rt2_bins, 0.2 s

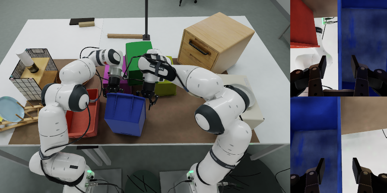R 335 -30 181, -65 17 -74, -25 -97 -1, 50. L 379 180 172, -92 9 -39, -10 -99 2, 49. Camera -192 -17 1078, 56 -1 -83, -2 -100 0

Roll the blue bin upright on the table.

0 126 129 126 128 128 128 121 125 128 126 128 128 128 123
